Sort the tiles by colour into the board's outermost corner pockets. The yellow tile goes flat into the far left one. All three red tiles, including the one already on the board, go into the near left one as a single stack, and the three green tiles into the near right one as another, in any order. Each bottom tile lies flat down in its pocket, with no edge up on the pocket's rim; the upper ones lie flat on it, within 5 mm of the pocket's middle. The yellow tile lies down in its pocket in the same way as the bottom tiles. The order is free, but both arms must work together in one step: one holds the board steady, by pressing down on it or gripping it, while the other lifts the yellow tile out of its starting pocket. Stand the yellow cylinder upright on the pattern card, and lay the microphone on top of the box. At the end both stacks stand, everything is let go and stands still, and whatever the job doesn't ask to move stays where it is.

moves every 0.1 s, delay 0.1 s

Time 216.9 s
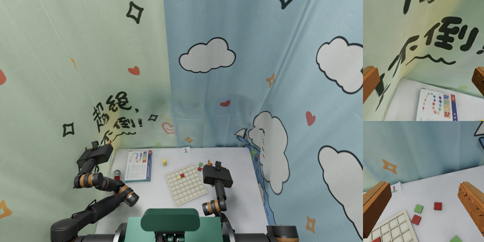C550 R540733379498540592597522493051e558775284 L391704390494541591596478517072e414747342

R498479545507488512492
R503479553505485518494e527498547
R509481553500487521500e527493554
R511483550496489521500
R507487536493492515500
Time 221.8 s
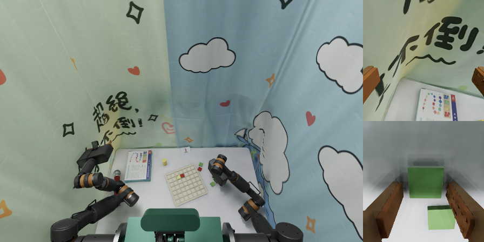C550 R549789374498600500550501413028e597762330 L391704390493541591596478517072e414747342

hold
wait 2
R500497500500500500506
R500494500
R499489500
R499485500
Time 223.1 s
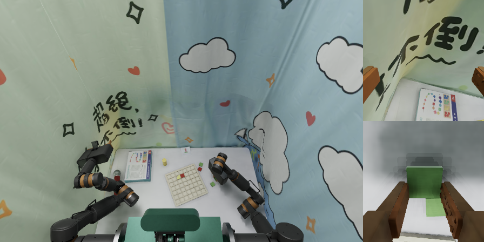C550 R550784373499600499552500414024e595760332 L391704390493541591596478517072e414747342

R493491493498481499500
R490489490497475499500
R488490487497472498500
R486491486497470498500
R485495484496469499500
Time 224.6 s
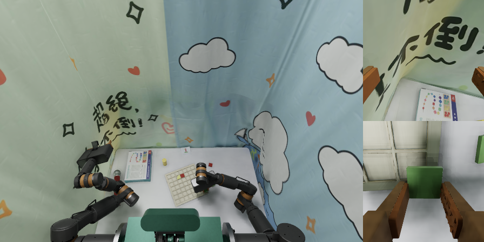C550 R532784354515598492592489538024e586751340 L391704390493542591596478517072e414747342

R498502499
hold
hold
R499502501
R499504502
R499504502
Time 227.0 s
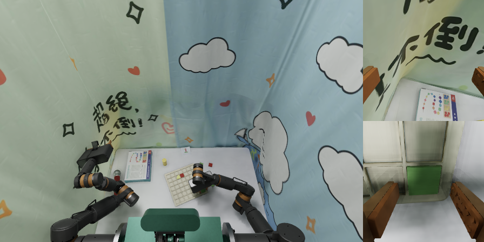C550 R529786355516598492591489539040e583751339 L391704390493542591596478517072e414747342

R499485500
R499491500
R499498500
hold
hold
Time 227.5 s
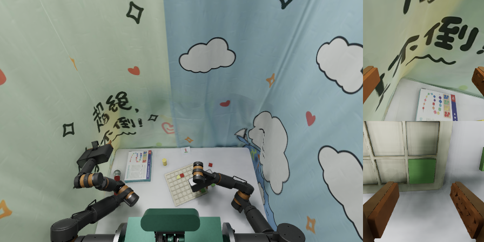C550 R529782355516598492591489539040e582749341 L391704390493542591596478517072e414747342

R503494509501504500500
R507487517502508501500
R511485531503514503500
R515486542503519504500
R519492550504521504500e511493507
R521498555504522504500e511494505
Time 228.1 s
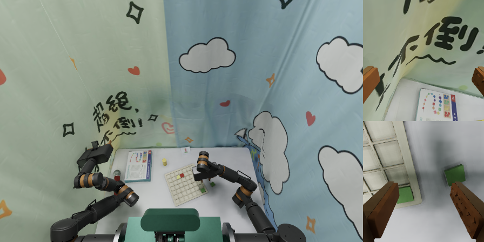C550 R533776370509599493598492516040e586745344 L391704390493542591596478517072e414747342

R521501554504522504500
R521501554504522504500
R517508541503518503500
R513515530503515503500
R507518516501508502500e497509494
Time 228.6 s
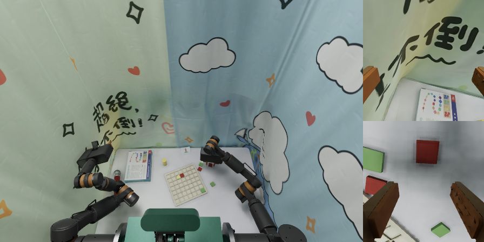C550 R543778396500600499598500479040e591742347 L391704390493542591596478517072e414747342

R504518506e494511493
R499511501
R500503500
hold
hold
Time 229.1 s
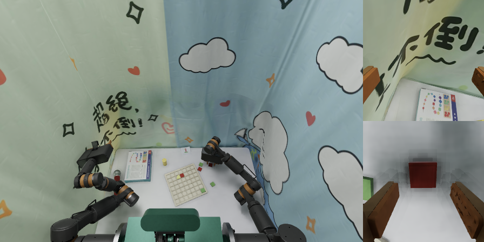C550 R544784399499600499597500474040e590745345 L391704390493542591596478517072e414747342

R499505500
R498510500501498499500
R499510500
R500509500
R500506500
R500504499
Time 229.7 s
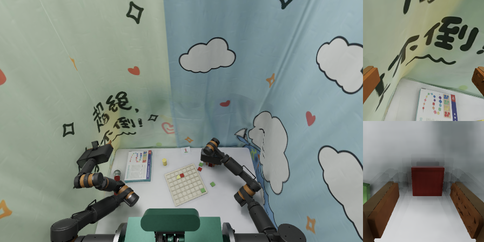C550 R544788399499600500597501475040e590746344 L391704390493542591596478517072e414747342

R500502500500500500479e495504497
R500500500500500500479e495503498
R499500499499500501487
hold
hold
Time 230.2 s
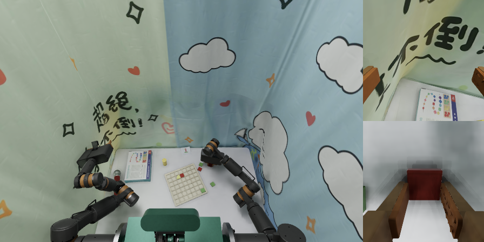C550 R544789399500600500597500476024e589747343 L391704390493542591596478517072e414747342

hold
R500497500500500500506
R500494500
R500489500
R500485501
R500490501
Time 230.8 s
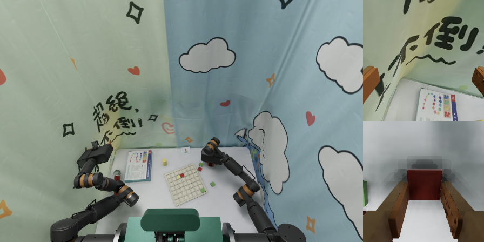C550 R544786399500600499597500476024e589746344 L391704390493542591596478517072e414747342

R500497500
hold
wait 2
R494493494500498500500
R488487488499496501500
R478483478499492502500
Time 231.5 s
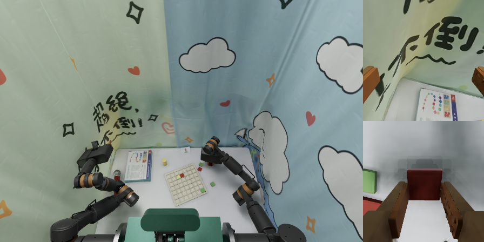C550 R543782397500600499597500478024e588745345 L391704390493542591596478517072e414747342

R472481470498490502500
R465487463498489502500
R461495458498488502500e471512487
R459499456497488503500e469514484
R458500456497488503500
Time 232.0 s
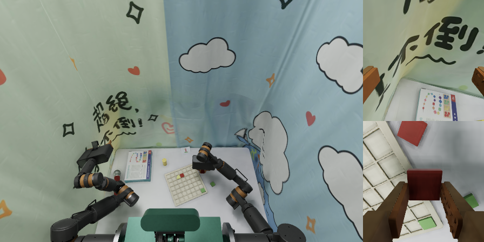C550 R526776379497600494600503496024e578748341 L391704390493542591596478517072e414747342

R459500456498487502500
R459500455498487502500
R460500456497488503500
R460500456497488503500
R460500456497488502500
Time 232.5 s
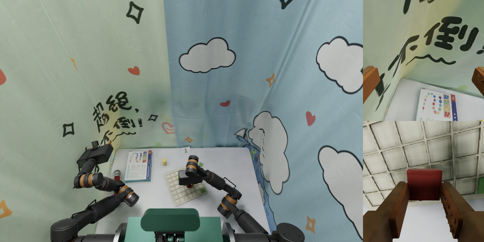C550 R505776355494599488598508519024e563752333 L391704390493542591596478517072e414747342

R460501456498488502500
R468510465498490502500
R476519473498491502500
R488520487499494501500
R496518497
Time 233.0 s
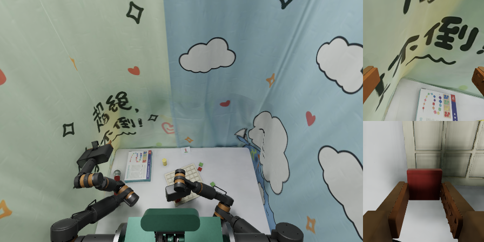C550 R489781337493598484592513536024e554754326 L391704390493542591596478517072e414747342

R500511501
R500503500
hold
hold
R501504502499499500500
R502509503
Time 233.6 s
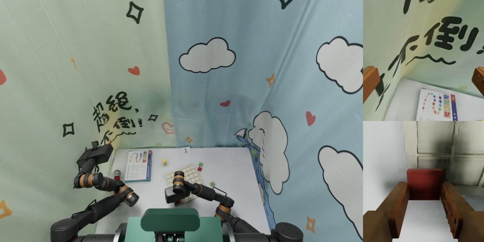C550 R488784337493598483592513537024e554755325 L391704390493542591596478517072e414747342

R502507503
R501504502
R501502503
R502501504
R502500504
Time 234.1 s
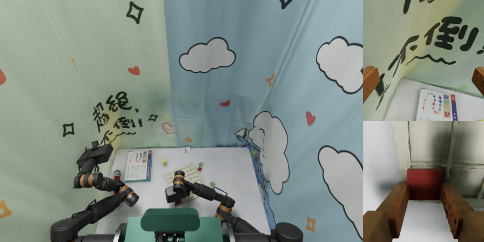C550 R489787338493598482592513538024e556756325 L391704390493542591596478517072e414747342

R501500504
R501501503
hold
hold
hold
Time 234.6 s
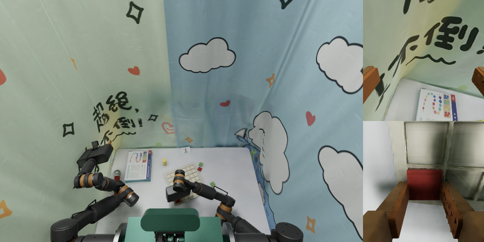C550 R489787339493598483592513538024e556756325 L391704390493542591596478517072e414747342

R500500500500500500517
R500500500500500500517
R500500500500500500510
hold
hold
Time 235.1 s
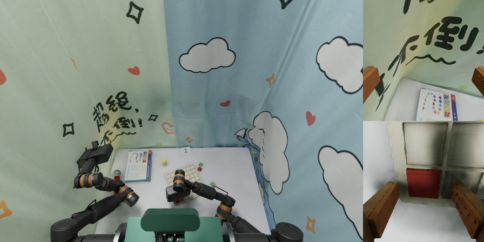C550 R489787340493598483592513538040e556755326 L391704390493542591596478517072e414747342

hold
R500496500
R500493500
R500489500
R500485500
R499490500
R499497500
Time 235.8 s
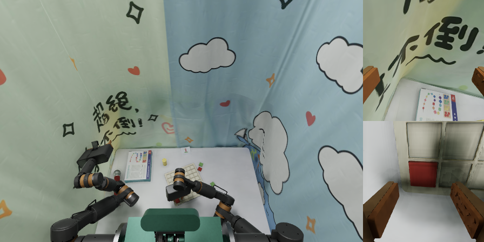C550 R489783340494598483592513538040e555754327 L391704390493542591596478517072e414747342

hold
hold
R501497504500506499500
R502493509500511498500
R502490515501518498500
R502488520502524498500
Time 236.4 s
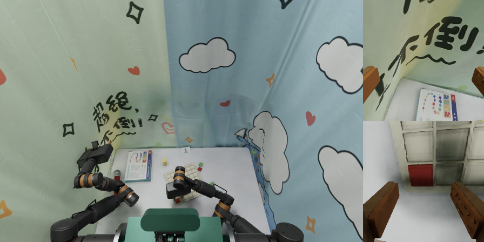C550 R490780342493598484596511526040e554753327 L391704390493542591596478517072e414747342

R504490524501527497500
R505492527501529497500
R505496529502530497500
R505499530502530496500
R505499531501530496500
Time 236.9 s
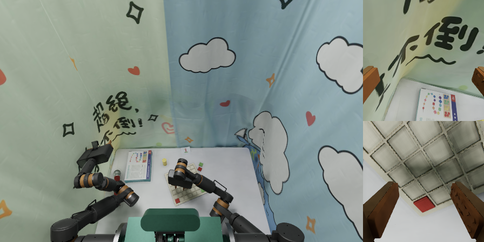C550 R492777357492599491596505473040e552750329 L391704390493542591596478517072e414747342

R505499530501530497500
R506500530502530497500
R506500531502530496500
R505502529501529496500
R505505527501528497500
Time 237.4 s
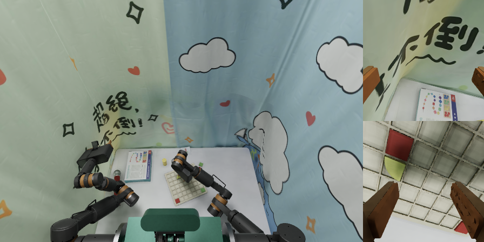C550 R495777373496600497566501425040e550745332 L391704390493542591596478517072e414747342

R504508520501523498500
R502509514501518498500
R501512508500510499500
R501515504
R501509502
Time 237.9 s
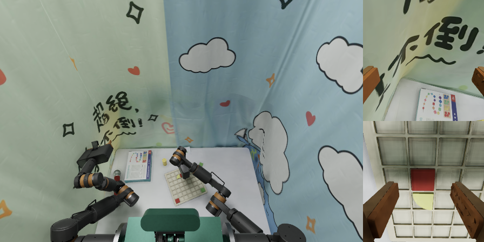C550 R496782382498600500538500407040e548742334 L391704390493542591596478517072e414747342

R501503500
hold
hold
R500505501501499499500
R500509502501498499500
R500510501
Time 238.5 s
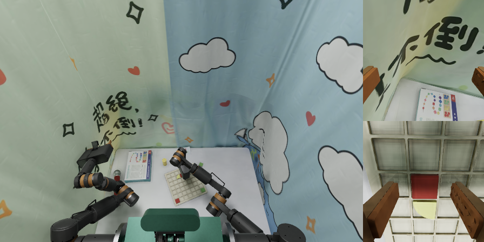C550 R496785382499600500538501408040e549744333 L391704390493542591596478517072e414747342

R500508500
R500506500
R500504500
R500502500500500500479
R500500500500500500479
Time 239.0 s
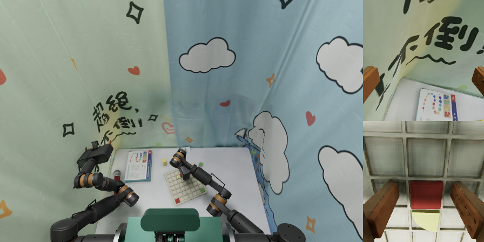C550 R496788383499600500539501408036e549745332 L391704390493542591596478517072e414747342

R500500500500500500487
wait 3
R500497500500500500506
R500494500
R500489500
R500485500
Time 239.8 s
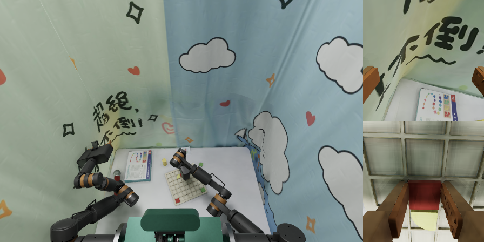C550 R497787382500600500539500408024e549744333 L391704390493542591596478517072e414747342

R500490501
R500497501
hold
hold
R499496495500494500500
R497493491500489500500
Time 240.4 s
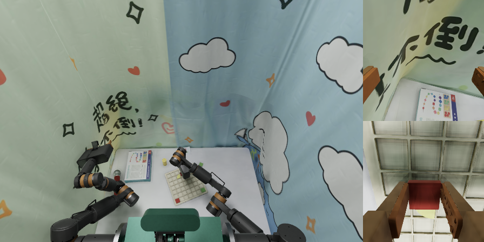C550 R497783382500600500541500409024e549743333 L391704390493542591596478517072e414747342

R496490485500482500500
R496488481500476500500
R494489477500473500500
R494491474500471500500
R494495471500470500500
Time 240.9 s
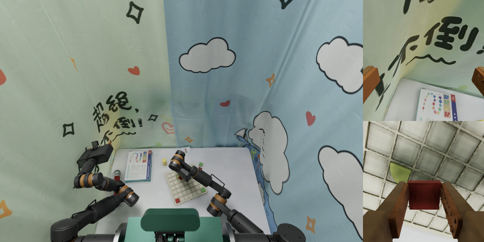C550 R494778372499600500574500433024e549744332 L391704390493542591596478517072e414747342

R494498470500470500500
R493500469500469500500
R493500470500470500500
R494500470500470500500
R494501469500470500500
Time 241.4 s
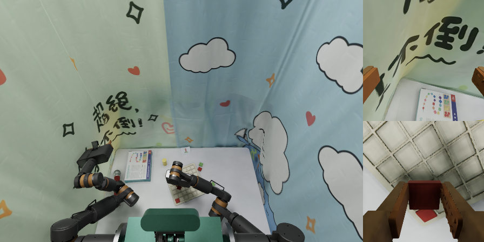C550 R491776356499600499599501484024e550748329 L391704390493542591596478517072e414747342

R494505471500471500500
R494509474501472500500
R496511481501477500500
R498512487500482500500
R500514493500491500500
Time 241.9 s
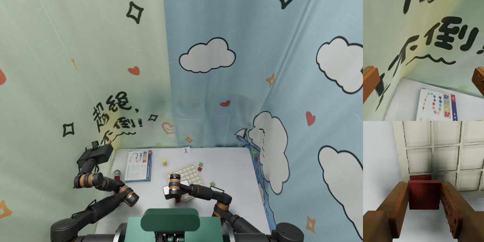C550 R488780343499600500594501534024e552751327 L391704390493542591596478517072e414747342

R500516496
R500510498
R500503500
hold
hold
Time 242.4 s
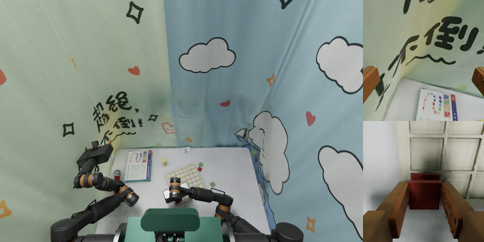C550 R488785341499600500592501538024e553754326 L391704390493542591596478517072e414747342

hold
R501502500
R501504500499500499500
R501504500
R500504500
R500502500500500500517
R500500500500500500517
R500500500500500500510
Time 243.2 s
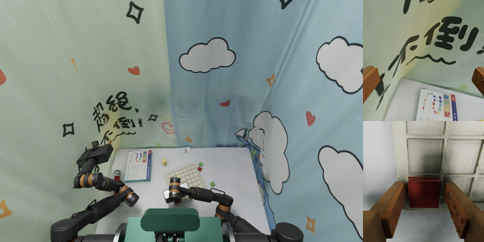C550 R488786341500600499592501538035e554754326 L391704390493542591596478517072e414747342

hold
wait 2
R500497500
R500493500
R500489500
R500485500
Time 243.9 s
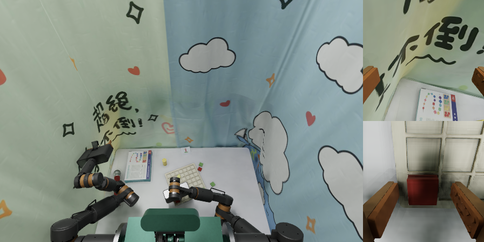C550 R489785341501600499592500539040e553753326 L391704390493542591596478517072e414747342

R500491500
R499498500
hold
hold
R505493508500504500500
R510487515500507500500
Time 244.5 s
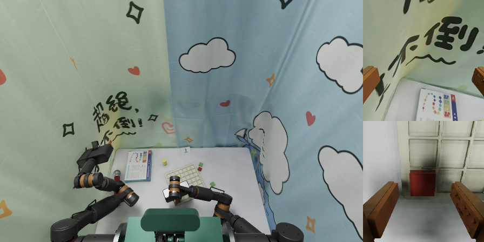C550 R489781342500600499593500538040e553752327 L391704390493542591596478517072e414747342

R518486527500512500500
R525487537500516500500
R530493544500518500500
R532499547500518500500
R535500550500519500500
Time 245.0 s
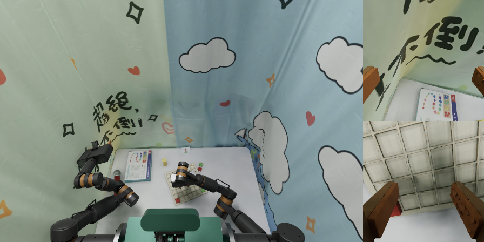C550 R500776359500600499599500513040e558748334 L391704390493542591596478517072e414747342

R535500550500519500500
R534500550500519500500
R534499550500519500500
R534500548500519500500
R533501546500519500500
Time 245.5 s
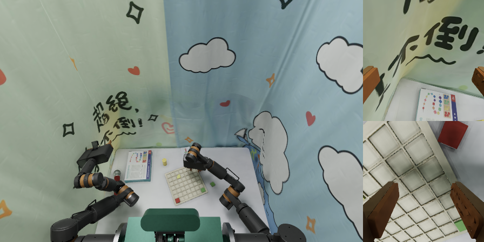C550 R518776386499600499598500478040e569744342 L391704390493542591596478517072e414747342

R526509536500515500500
R519516527500512500500e502499501
R511518514500507499500e498505496
R503518504
R501510501
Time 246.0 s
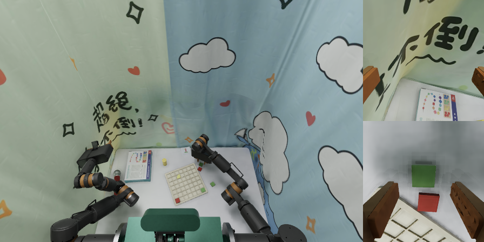C550 R528782401499600499590500457040e572741345 L391704390493542591596478517072e414747342

R501503500
hold
hold
R500505501500502501500
R500511501500503501500
R501511500
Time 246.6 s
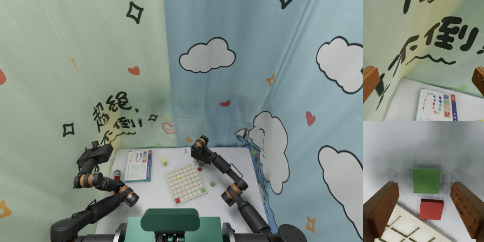C550 R528785401499600500590501456040e572743344 L391704390493542591596478517072e414747342

R501509500
R500506500
R500504499
R500502500500500500479
R500500500500500500479
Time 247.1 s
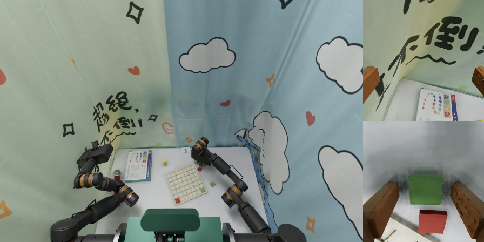C550 R528789401498600499589501455036e573744343 L391704390493542591596478517072e414747342

R500500500500500500487
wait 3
R500497500500500500506
R500494500
R500489500
R500485500e494496501
